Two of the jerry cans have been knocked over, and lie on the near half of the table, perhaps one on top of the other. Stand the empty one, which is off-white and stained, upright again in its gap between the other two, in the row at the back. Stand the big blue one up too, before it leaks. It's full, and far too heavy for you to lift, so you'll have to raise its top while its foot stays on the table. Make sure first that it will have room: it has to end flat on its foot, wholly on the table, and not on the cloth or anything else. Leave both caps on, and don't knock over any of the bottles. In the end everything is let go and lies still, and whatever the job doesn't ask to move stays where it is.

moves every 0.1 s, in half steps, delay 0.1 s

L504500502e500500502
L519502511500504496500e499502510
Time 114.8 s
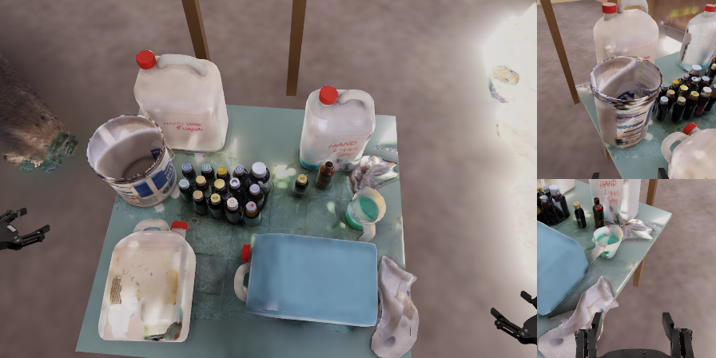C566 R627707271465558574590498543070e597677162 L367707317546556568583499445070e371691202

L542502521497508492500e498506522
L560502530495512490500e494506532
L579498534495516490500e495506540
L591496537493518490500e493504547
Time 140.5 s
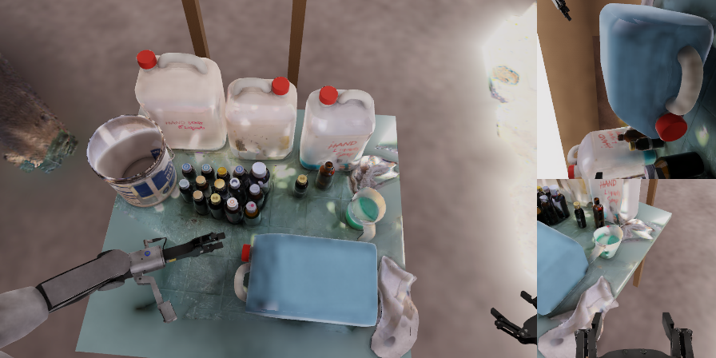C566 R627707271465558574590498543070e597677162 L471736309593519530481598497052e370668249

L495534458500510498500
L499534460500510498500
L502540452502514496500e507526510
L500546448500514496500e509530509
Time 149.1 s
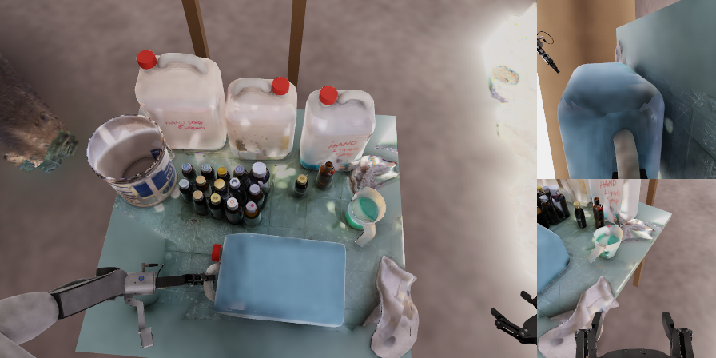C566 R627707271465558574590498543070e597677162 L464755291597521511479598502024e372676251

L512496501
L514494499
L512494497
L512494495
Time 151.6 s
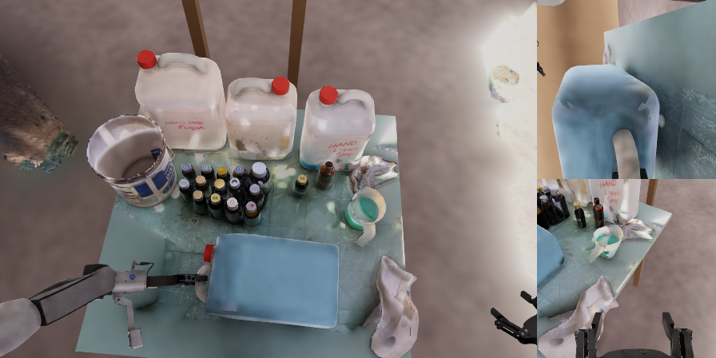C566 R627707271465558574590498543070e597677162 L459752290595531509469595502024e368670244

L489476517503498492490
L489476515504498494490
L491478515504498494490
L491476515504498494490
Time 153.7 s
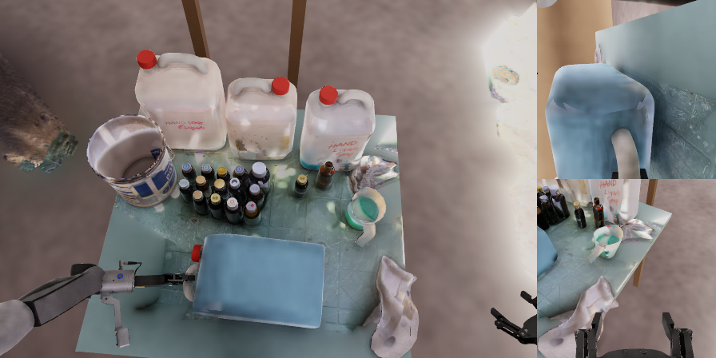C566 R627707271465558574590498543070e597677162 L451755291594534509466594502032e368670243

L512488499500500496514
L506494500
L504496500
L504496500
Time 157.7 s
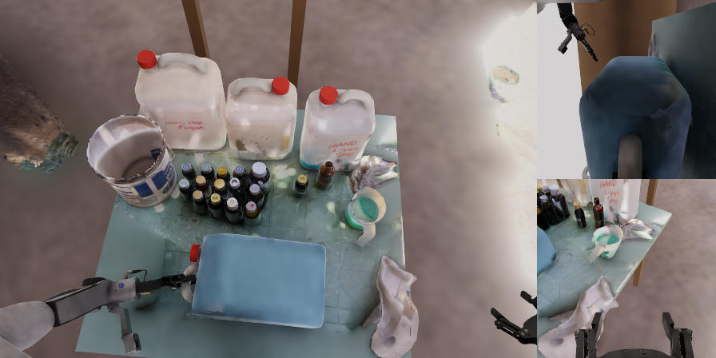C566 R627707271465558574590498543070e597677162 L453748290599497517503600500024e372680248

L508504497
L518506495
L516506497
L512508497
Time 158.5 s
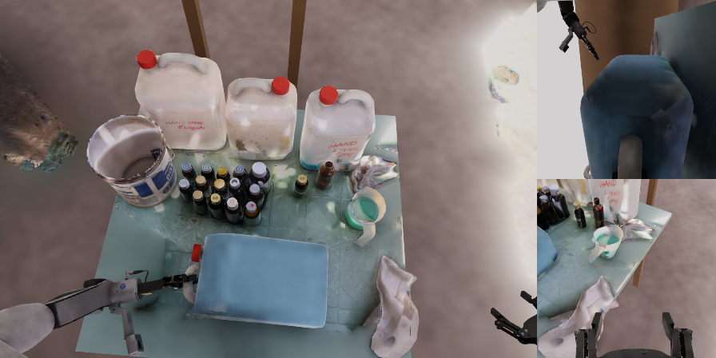C566 R626707271465558574590498544058e597677162 L455747290598496518504600500024e371680248

R474518504500494500460 L506508498
R474518504500494502461 L506508498
R480514503500496502473 L506508498
R480512503500496500489 L506508498
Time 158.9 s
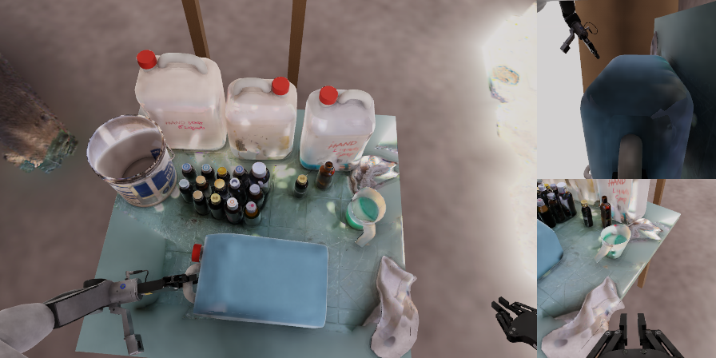C566 R621710272462558572588499547000e596678162 L455747290598496518504600500024e371680248

R476514504502496500500 L506508498
R474516502502496500500 L506508498
R474518502500494502500 L506508498
R474516504500494502500 L506508498
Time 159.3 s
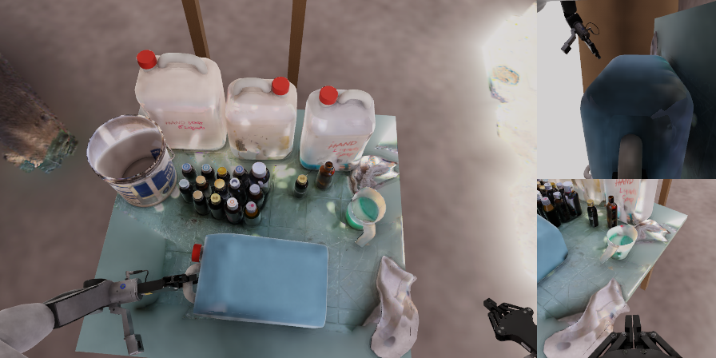C566 R617713273460557572587499550000e596678161 L455747290598496518504600500024e371680248

R474516504500494500500 L506508498
R474516504 L506508498
R480514503500496500500 L506508498
R480512503 L506508498
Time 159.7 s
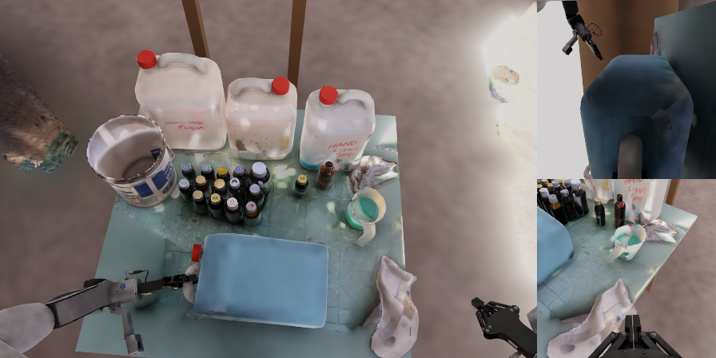C566 R612716274457557570585499553000e595679161 L455747290598496518504600500024e371680248

R476514504500494502500 L506508498
R472516504500494502500 L506508498
R474518504500494500500 L506508498
R474516504500494500500 L506508498
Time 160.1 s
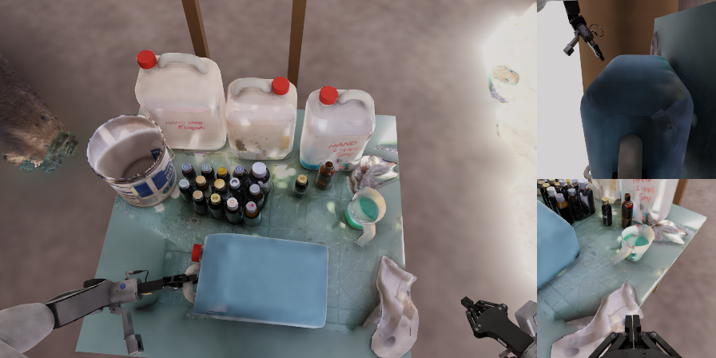C566 R607719274454557569583499556000e595679161 L455747290598496518504600500024e371680248

R474516504500494500500 L506508498
R474516504502494500500 L506508498
R480512503 L506508498
R480512503500496502500 L506508498
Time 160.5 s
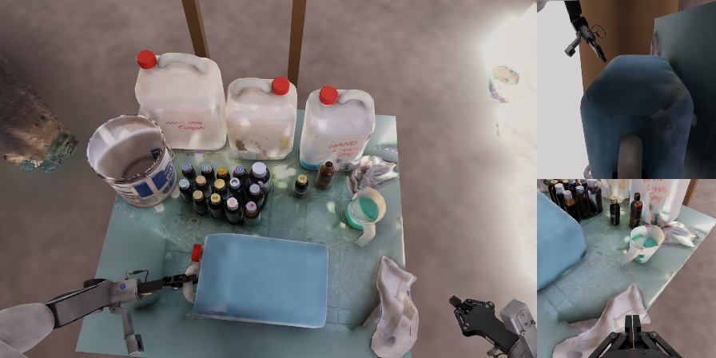C566 R603722275452556567581499559000e595680161 L455747290598496518504600500024e371680248

R476514504500494502500 L506508498
R472516504 L506508498
R472516506500494500500 L506508498
R472516504500494500500 L506508498
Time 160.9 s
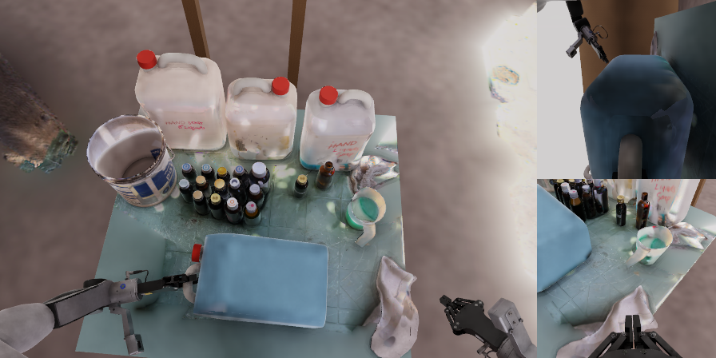C566 R598725276449556566579500561000e595680161 L455747290598496518504600500024e371680248

R474516504500494500500 L506508498
R472516504500494500500 L506508498
R480512505 L506508498
R478512504502494502500 L506508498
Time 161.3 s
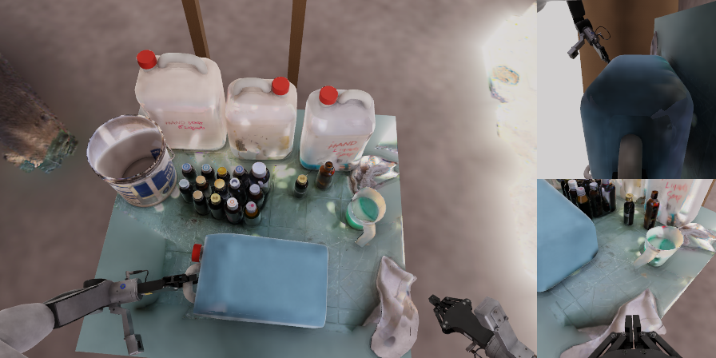C566 R593729277447556564577500564000e596681162 L455747290598496518504600500024e371680248

R474514504502494502500 L506508498
R474518504500494500500 L506508498
R472516506500494500500 L506508498
R472514506500494500500 L506508498
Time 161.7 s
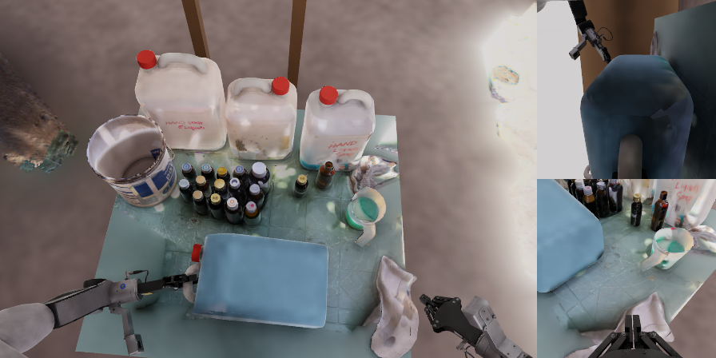C566 R589732277445555562575500567000e596681162 L455747290598496518504600500024e371680248

R472514504500494500500 L506508498
R472516504500494500500 L506508498
R478512504 L506508498
R478512504500494502500e503512508 L506508498
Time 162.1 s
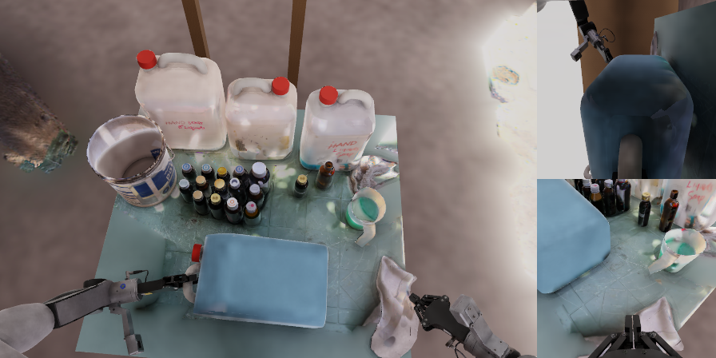C566 R584735278442555560572500569000e597682164 L455747290598496518504600500024e371680248

R476514506502494502500e503512508 L506508498
R474514506502494500500 L506508498
R474516504500494500500 L506508498
R472514506500494500500 L506508498
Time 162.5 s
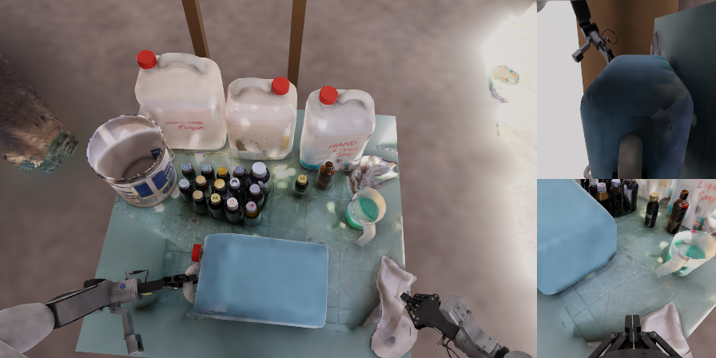C566 R580737279440555558570500572000e598683165 L455747290598496518504600500024e371680248

R472516506500494500500 L506508498
R472514504500492502500 L506508498
R478512504 L506508498
R482512503500496500500 L506508498
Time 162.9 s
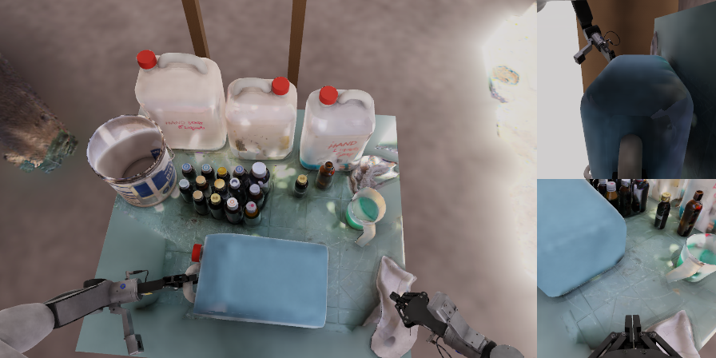C566 R575741280437554556567500574000e599683167 L455747290598496518504600500024e371680248

R478514504502496500500 L506508498
R472514504502494500500 L506508498
R472516504500494500500 L506508498
R472516506500494500500 L506508498
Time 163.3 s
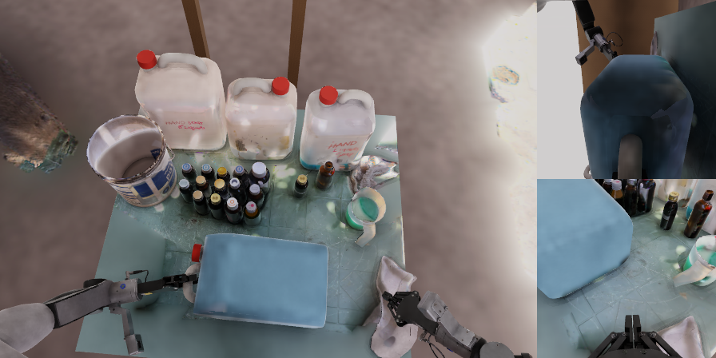C566 R570744280436554554564500576000e601683169 L455747290598496518504600500024e371680248

R472514504500492502500 L506508498
R472514504500492502500 L506508498
R482512503 L506508498
R480512503500496500500 L506508498
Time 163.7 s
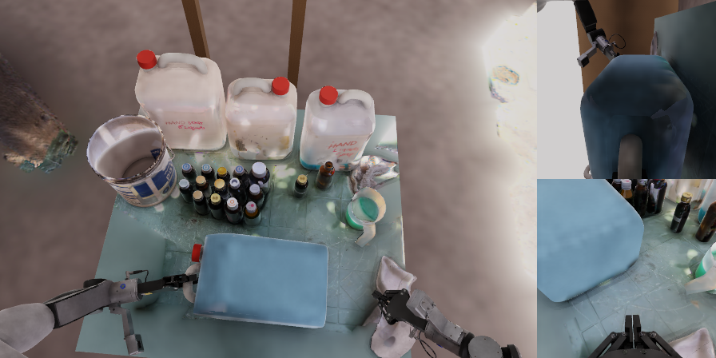C566 R565747281433554552561501579000e603684172 L455747290598496518504600500024e371680248

R476514504502494500500 L506508498
R474516504502494500500 L506508498
R476516504500494500500 L506508498
R474516504 L506508498
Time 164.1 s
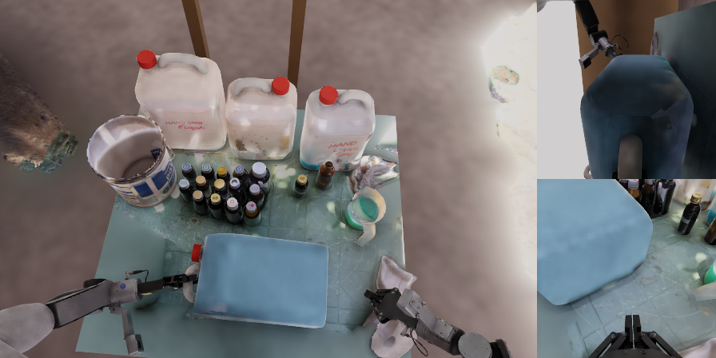C566 R560750282431553550559500581000e604684175 L455747290598496518504600500024e371680248

R474516506500494500500 L506508498
R472516504500492502500 L506508498
R482512505 L506508498
R482512503500496500500 L506508498
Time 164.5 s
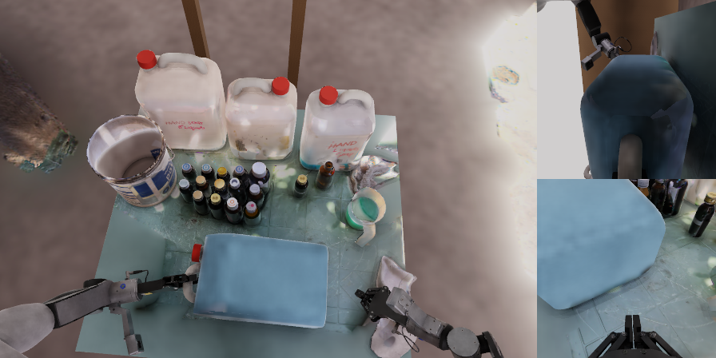C566 R556753282429553547556501583000e606684178 L455747290598496518504600500024e371680248

R478514504 L506508498
R476516504500494500500 L506508498
R474514504500492500500 L506508498
R476514506502494500500 L506508498
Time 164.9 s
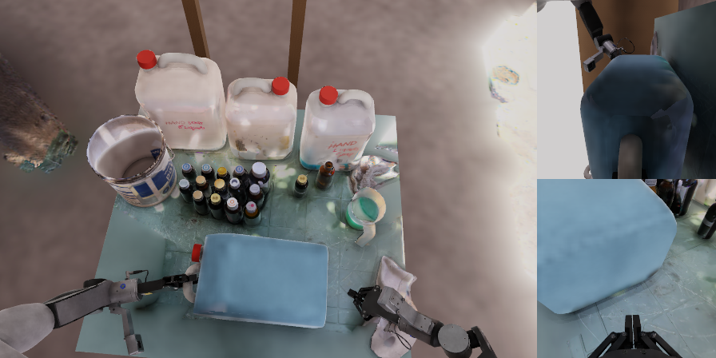C566 R552755283428553545553501585000e607685181 L455747290598496518504600500024e371680248

R478514506 L506508498
R480514503500496500500 L506508498
R482512503 L506508498
R488508505500496500500 L506508498
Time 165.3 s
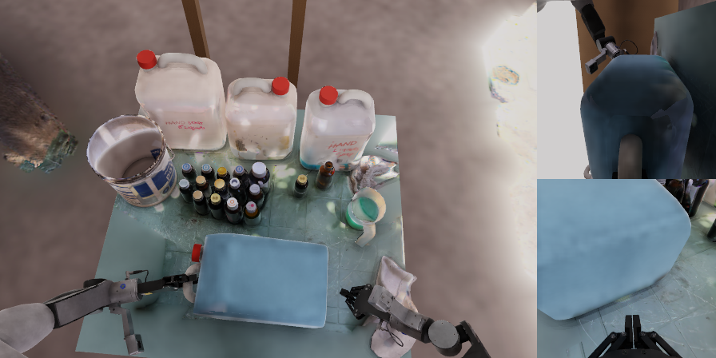C566 R547758284426552543550501586000e609686185 L455747290598496518504600500024e371680248

R490506503 L506508498
R490506505502496500500 L506508498
R488508503 L506508498
R488508503 L506508498
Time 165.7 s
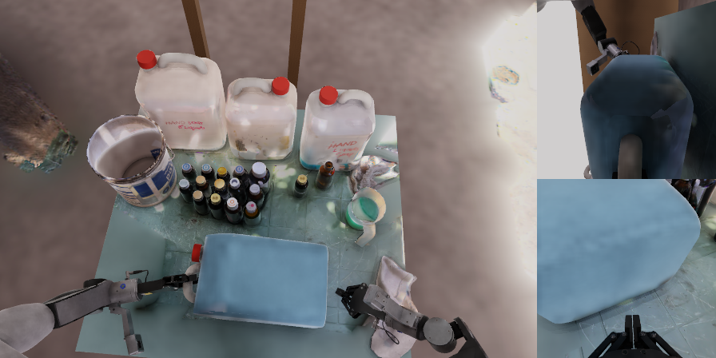C566 R545760284425552542549500587000e609687187 L455747290598496518504600500024e371680248

R490508503500498500500 L506508498
R490506503 L506508498
R492506503500498500500 L506508498
R492506503 L506508498
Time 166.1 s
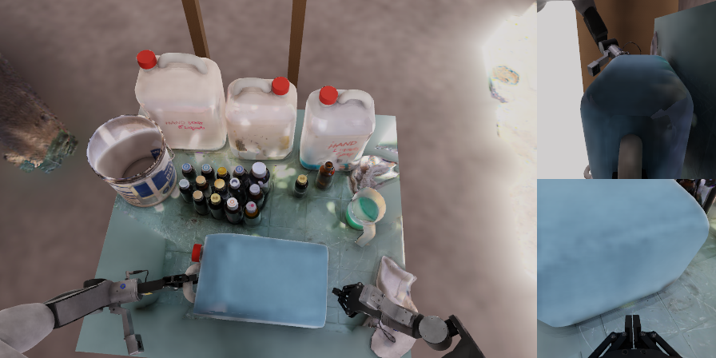C566 R543761284425552540547500588000e609688189 L455747290598496518504600500024e371680248

R492506503500498500500 L506508498
R492506503 L506508498
R492506503 L506508498
R492506503500498500500 L506508498
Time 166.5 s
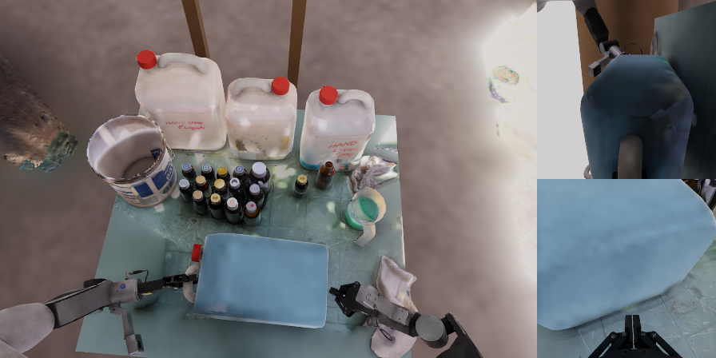C566 R541762285424552540546500589000e609690189 L455747290598496518504600500024e371680248

R492506503 L506508498
R492506503 L506508498
R492506501500498502500 L506508498
R494504502 L506508498
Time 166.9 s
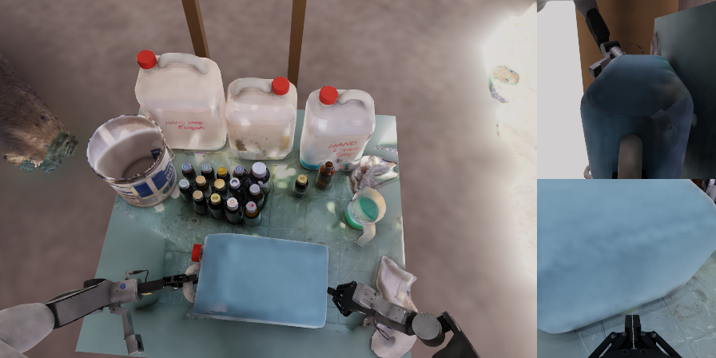C566 R540763285424552538545500589000e608691190 L455747290598496518504600500024e371680248

L506508498
L506508498
L506508498
L506508498
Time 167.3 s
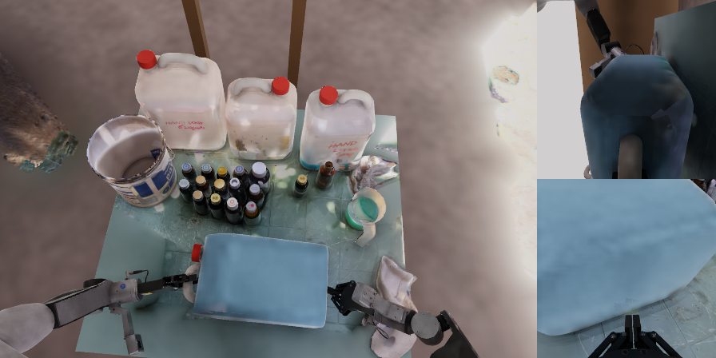C566 R539763285423551538545500589000e608693190 L455747290598496518504600500024e371680248

L506508498
L506508498
L506508498
L506508498
R494500500 L502508498
R486500501 L498510498500502506490
R482498501 L494510498500502506490
R484498501 L490510499501502508490
R488498503 L490512501499500508490
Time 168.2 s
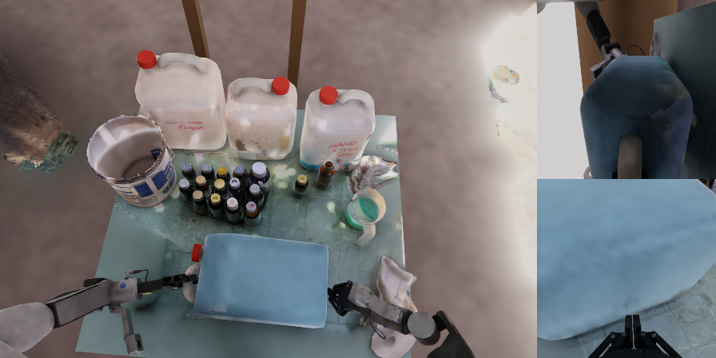C566 R537764285423552538545500589000e607694191 L455747289599497516502600501024e371680247

R490498503 L488512503499498508490
R488496503 L484512503499498510490
R488496503 L480514503501498510490
R486496503 L476514506501498510490
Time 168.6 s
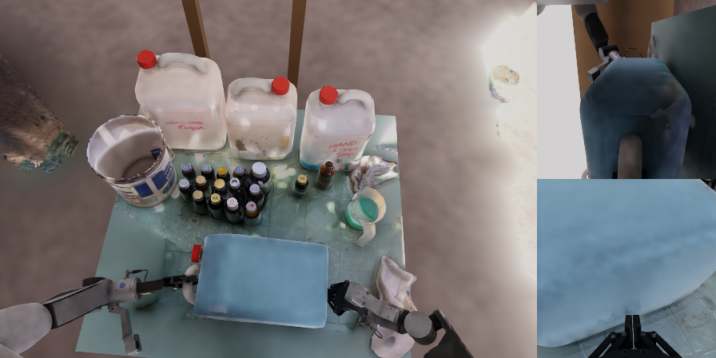C566 R535764285423552538545500589000e607695191 L454747289599500515500600501024e370679246

R484498503 L473514508501498510490
R484498501 L471514510501496510490e493496480
R484496501 L471514508501496510490e493498480
R484496503 L471514508501496510490
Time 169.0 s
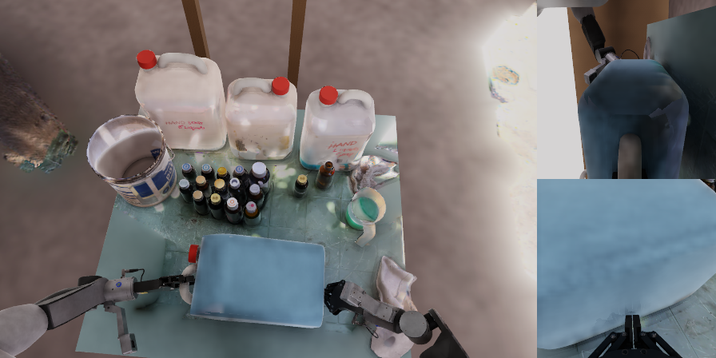C566 R533764286423552538545500589000e606696191 L452747289599502515498600501024e370678245

R484498503 L473514508501496510490
R484498503 L473514510501496510490
R484496503 L471512510501496510490
R484496503 L471512510501496510490
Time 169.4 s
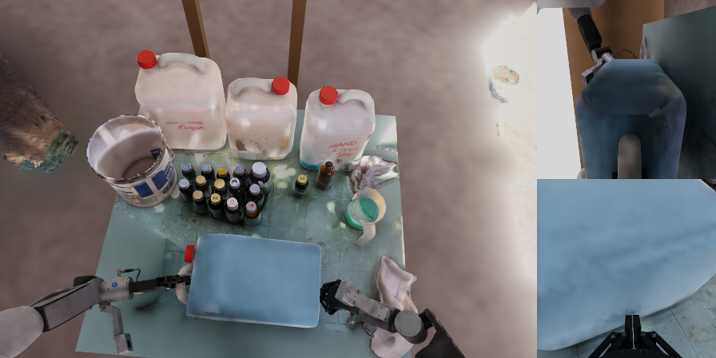C566 R530764286423552538545500589000e606698191 L450747289599505515495600501024e369677243

R484496503 L471512512501496510490
R484496501 L471512512501496510490
R484496503 L471512512501496510490
R484498503 L471512510501496510490
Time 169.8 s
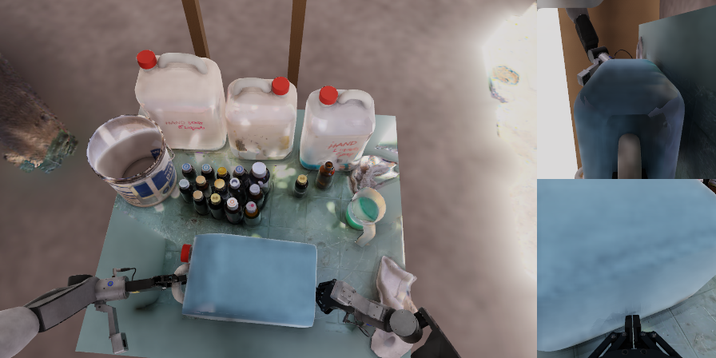C566 R527764286423552538545500589000e605699191 L447747290599508515492600501024e368676242

R484496503 L471512510501496510490
R484496501 L471512510503496510490
R484496501 L471512510503496510490
R488496501 L475510510501496508490
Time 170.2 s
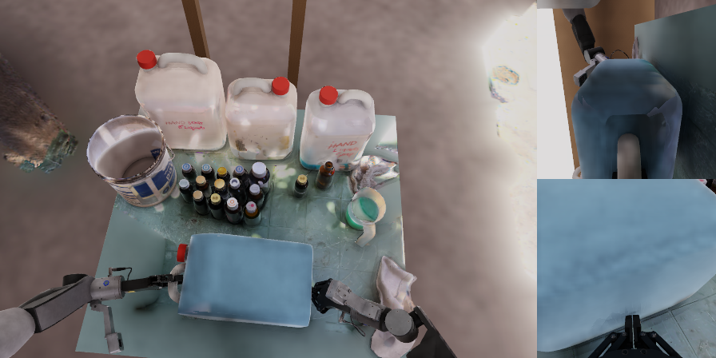C566 R525764287424552538545500589000e604700192 L445748290598510515490599501024e368675241

R488496501 L475510512500496506490
R488496503 L475510512500496506490
R488496503 L475510510500496506490
R488496503 L477508510
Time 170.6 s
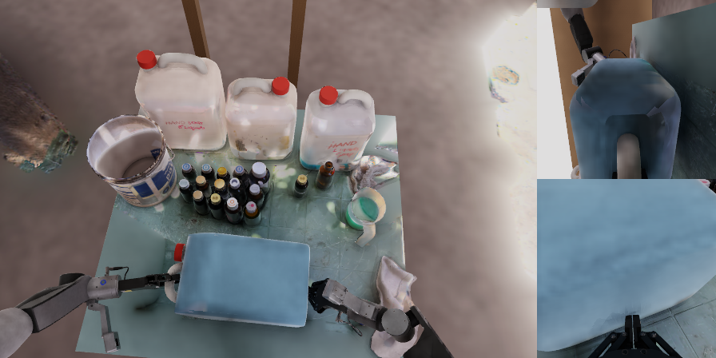C566 R523764287424552538545500589000e603702192 L443748290598511515489599501024e368675241

R488496501 L475508510
R488496501 L475508508
R486496501 L475508508
R486496501 L475508508
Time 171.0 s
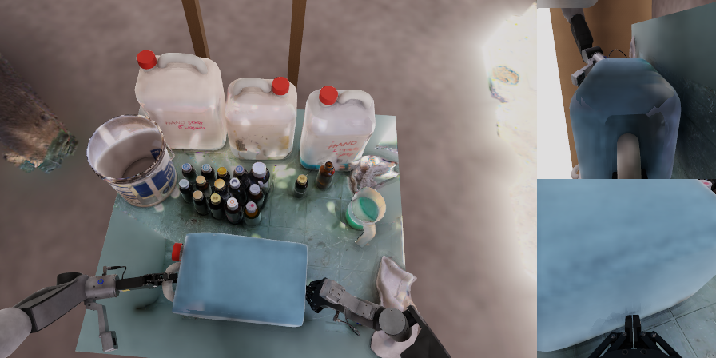C566 R521764287424552538545500589000e603703192 L441748290598511515489599501024e367675241

R486496501 L475508508
R488496501 L477508508
R488496501 L477510508
R490494501 L478510508e497506490
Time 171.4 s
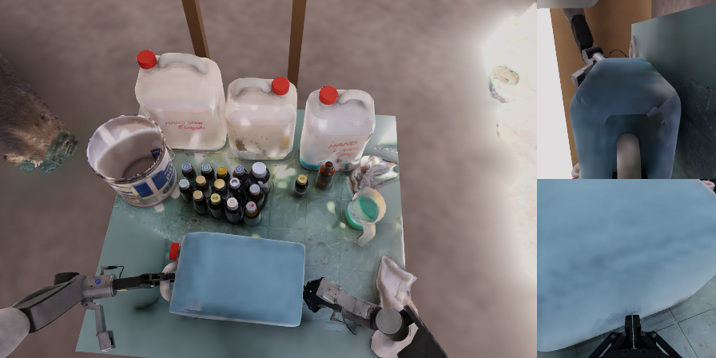C566 R520764287424552538545500589000e602704192 L440748291598511515489599501024e367675241

R494494500 L482510507e497506490
R496496500 L484508507
R496496500 L484510505
R496496500 L484510505
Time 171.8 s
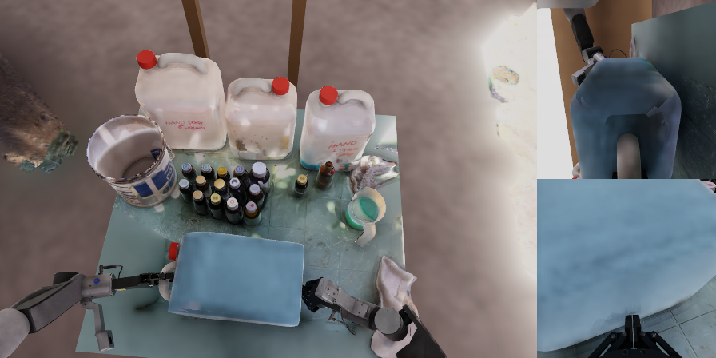C566 R519764287424552538545500589000e602703192 L439747291598511515489599501024e367675240

R496496500 L484510505
R496496500 L484510505
R498496500 L484510505
R498496500 L486510505
L486510507
L486510507
R508492495 L488504505500498506490
R517486491 L492498505501500508490
R525486488 L494494504501500508490
R531492488 L496492504501500508490
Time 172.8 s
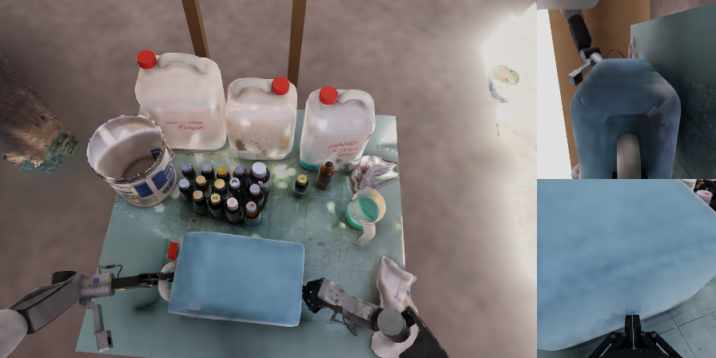C566 R521760286423550539545500589000e604701191 L440746291598513514487599502024e367674238

R527496488 L496494504500500506490
R555478480498500496540 L516464501501504514490
R584458470498500496540 L536434497500510522490
R600456467498500494540 L554412494500514522490
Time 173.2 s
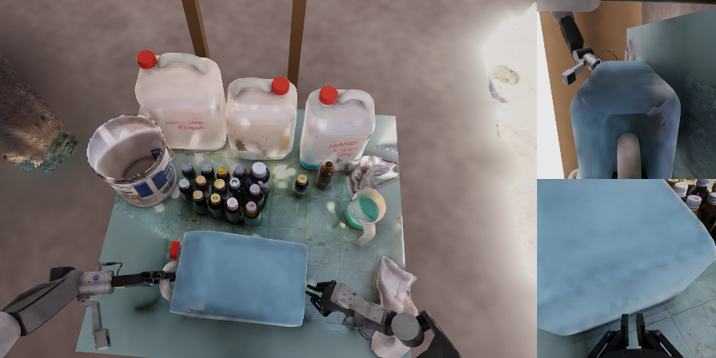C566 R533751283422549539545500589035e607690185 L445737290597524508476597502024e365669232

R600460463496500494540 L564412493500514522490
R602458468496502496529 L572418491500512522490
R602452474498504498516 L575424488500512524490
R607452480 L579432484500512524490
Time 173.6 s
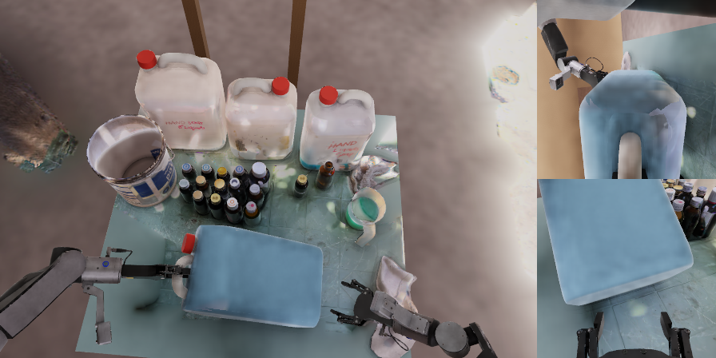C566 R549742277422550537543501590069e606683177 L457721289593537501463593503024e364664228

R607450484 L579442484500510526490
R607448486 L583452484498510528490
R605448486 L587456484498510528490
R578464492e508470499 L561478487500508522490
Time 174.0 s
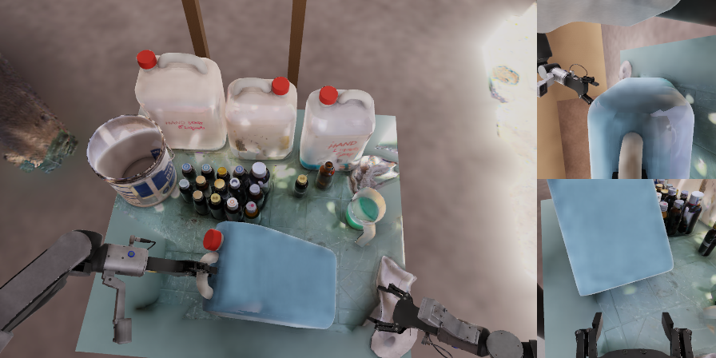C566 R568730273422551537543500590069e603681172 L475706287586551495449586505024e364664232

R550480498e510466503 L531502492499504516490
R532494494 L514514497497502514490
R530492496 L516514495497502514490
R532488498 L516514495497502514490
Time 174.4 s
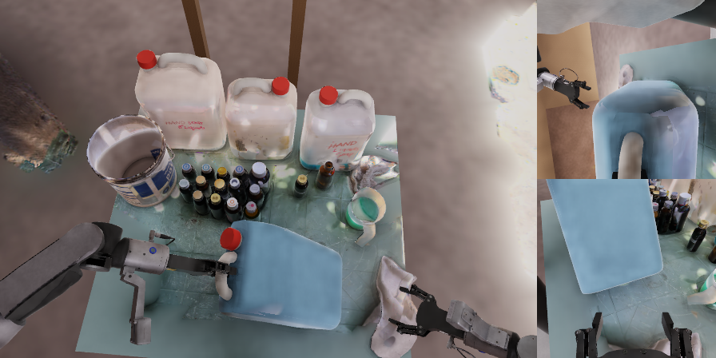C566 R575727272423551538545500590069e604678171 L482703286583556494445583507024e366664240

R532488498 L514516495497502514490
R528488498 L512518497497502514490
R526490500e506484506 L510518497497500514490
R520494501e506484506 L504520498495500512490
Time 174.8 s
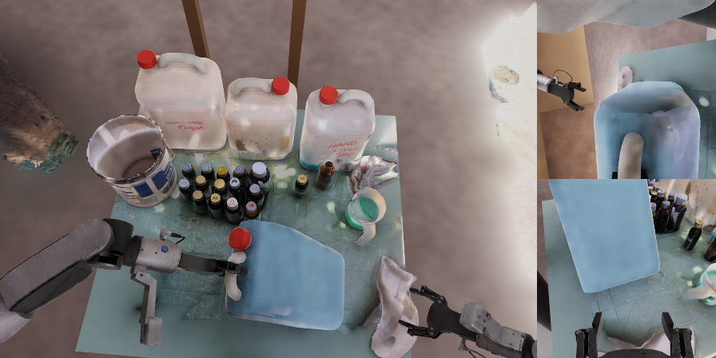C566 R580723271423550539545500589069e604677171 L487700285580559493441581508024e368664245

R520498499 L500522498495500512490
R518494499 L500524498497500512490
R520494499 L498524500497500512490
R518494499 L498524500497500512490
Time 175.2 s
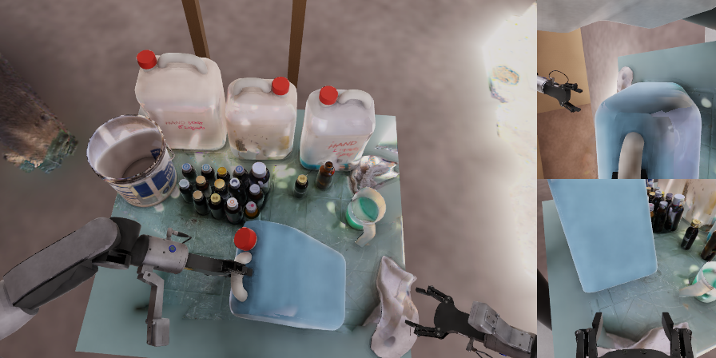C566 R583722271423551539545500589069e605674172 L490699285579561493439579508024e369663249

R518498499 L496526500497500512490
R516498499 L496526500497500512490
R514498499 L494526500497500512490
R514498499 L494526500497500512490
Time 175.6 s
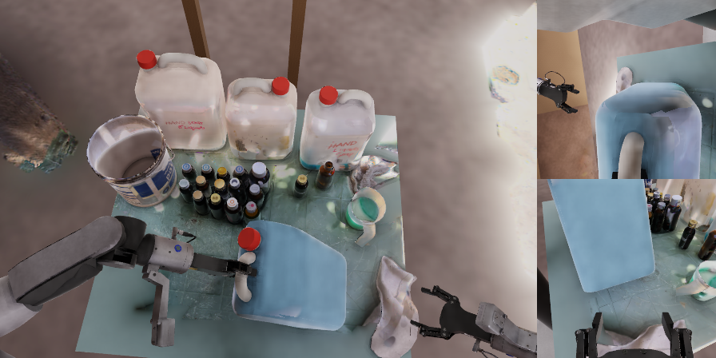C566 R585721271423551539545500589069e606671173 L492698284577563493438578508024e371663251

R514498499 L494526500497500510490
R514498497 L494526500497500510490
R514498497 L492526501495500512490
R514500499 L492528501495500512490
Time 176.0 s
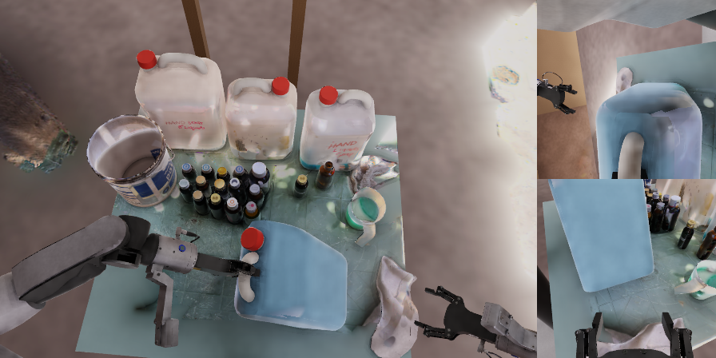C566 R586720270423551539545500589069e607668173 L493698284577564492437577508024e372662253

R512500499 L492528501497500512490
R512498499 L494526500497498512490
R514498499 L492526501497498512490
R514498499 L492528501497500512490
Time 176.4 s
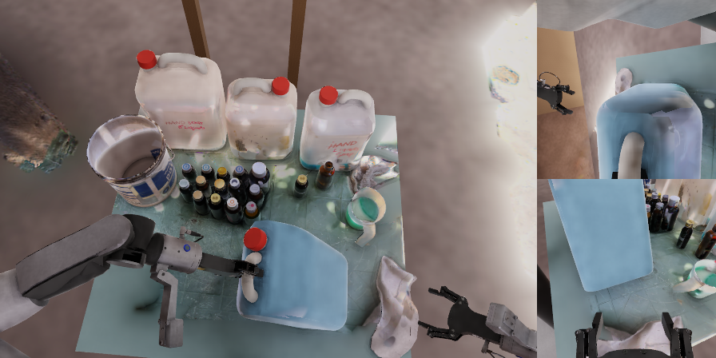C566 R588719270423551539545500589069e607666174 L495697284576565492435576508024e373662255

R510500499 L488528501497500510490
R508500499 L486528501497500510490
R506502500 L484530503497500510490
R506502500 L484530503497500510490
